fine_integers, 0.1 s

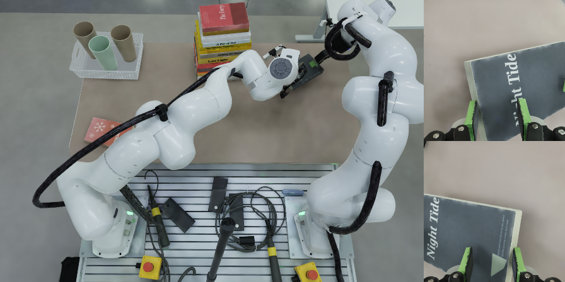R 630 -427 68, -7 52 -85, 59 -67 -46, 46. L 551 -310 71, 48 -32 -82, 35 -79 51, 46. Camera -215 16 1171, 40 0 -92, 0 -100 0
62962,-42665,6751,-24572,-8252,-1468,4626,55140,-31047,7072,25501,6594,5529,4561

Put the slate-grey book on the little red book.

62260,-41184,10408,-24324,-8226,-1162,4627,55344,-31391,10926,25303,6448,5482,4609
